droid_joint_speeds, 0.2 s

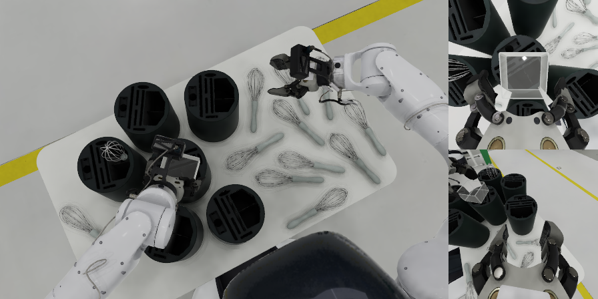R joints -42 -26 43 -86 -25 -44 16, 515 -229 317, 46 80 -38, 87 -50 0, 68. L joints 26 -43 -17 -119 25 27 -58, 410 74 253, 42 -35 -84, -63 -77 0, 119. Camera 225 34 1227, 19 -9 -98, -42 -91 0

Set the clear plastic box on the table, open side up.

[0.00, 0.00, 0.00, 0.00, 0.00, 0.00, 0.00, 0.43, 0.03, -0.04, 0.03, 0.07, 0.03, -0.02, 0.05, 0.00]
